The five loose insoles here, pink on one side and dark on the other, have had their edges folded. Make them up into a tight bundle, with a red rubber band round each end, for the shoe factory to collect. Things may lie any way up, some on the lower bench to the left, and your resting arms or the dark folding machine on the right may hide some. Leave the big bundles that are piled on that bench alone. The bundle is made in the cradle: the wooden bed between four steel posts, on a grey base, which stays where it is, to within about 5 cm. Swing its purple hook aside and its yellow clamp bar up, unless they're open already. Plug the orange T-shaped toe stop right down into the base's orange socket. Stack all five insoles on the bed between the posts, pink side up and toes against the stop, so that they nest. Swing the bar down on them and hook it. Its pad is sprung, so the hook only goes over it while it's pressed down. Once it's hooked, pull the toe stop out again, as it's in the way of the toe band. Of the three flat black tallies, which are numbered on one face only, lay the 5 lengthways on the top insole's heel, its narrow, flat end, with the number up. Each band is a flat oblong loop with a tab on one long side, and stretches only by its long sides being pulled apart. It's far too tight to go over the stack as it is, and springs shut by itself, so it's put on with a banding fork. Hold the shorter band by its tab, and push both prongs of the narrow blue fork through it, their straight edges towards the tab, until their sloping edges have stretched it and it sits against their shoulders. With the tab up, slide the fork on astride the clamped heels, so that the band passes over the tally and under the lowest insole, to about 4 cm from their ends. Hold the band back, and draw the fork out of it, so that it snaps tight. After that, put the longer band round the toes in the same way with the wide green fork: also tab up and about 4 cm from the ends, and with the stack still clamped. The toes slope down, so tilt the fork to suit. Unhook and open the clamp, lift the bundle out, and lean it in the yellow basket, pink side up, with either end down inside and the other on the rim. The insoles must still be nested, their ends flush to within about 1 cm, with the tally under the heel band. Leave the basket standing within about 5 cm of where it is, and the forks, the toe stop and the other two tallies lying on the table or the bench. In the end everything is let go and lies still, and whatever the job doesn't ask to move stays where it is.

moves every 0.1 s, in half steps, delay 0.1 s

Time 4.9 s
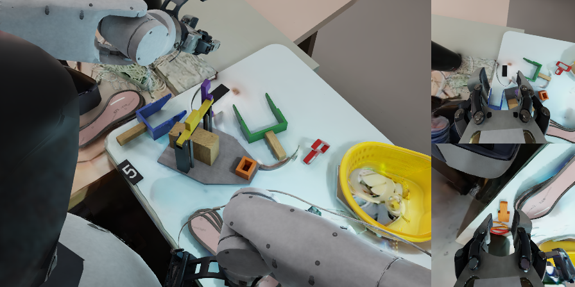C558 R511713305496599488519513597039e565614267 L495682434547565560578502437060e393616380

L504502495
L503500498
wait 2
L506502487492498505500
L510504475483496511500
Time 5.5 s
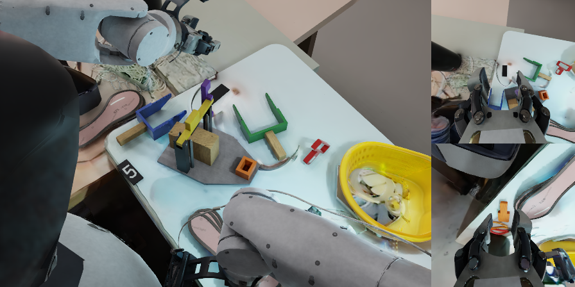C558 R511713305496599488519513597039e565614267 L496682434547566559578502437060e394615379

L520500460475492516500
L524498452468490520500
L533496439459488525500
L533496435455484530500
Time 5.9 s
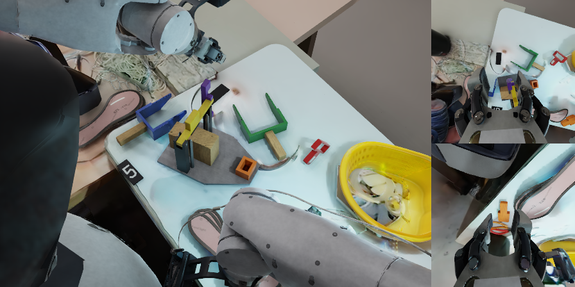C558 R511713305496599488519513597039e565614267 L499684424533583545581499442060e404612378

L534496437457484529500
L530498442458484526500
L525508456468488520500
L520518468475490516500
